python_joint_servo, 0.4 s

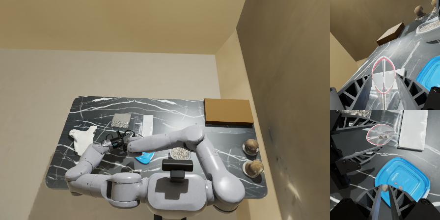R joints -13 -108 -15 -77 149 -3 -75, 322 238 112, 35 10 -93, 18 -98 -4, 9. L joints 69 -26 -30 -64 -34 -59 -28, 411 268 92, 52 -84 -17, -77 -37 -51, 33. Camera -154 38 1305, 54 2 -84, 4 -100 0
right.servo_j([-0.232, -1.879, -0.258, -1.345, 2.595, -0.047, -1.303])
right.gripper.move(0.009)
left.servo_j([1.209, -0.460, -0.518, -1.109, -0.587, -1.036, -0.485])
left.gripper.move(0.033)

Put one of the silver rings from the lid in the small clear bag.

right.servo_j([-0.101, -1.795, -0.345, -1.361, 2.354, 0.253, -0.953])
right.gripper.move(0.000)
left.gripper.move(0.020)
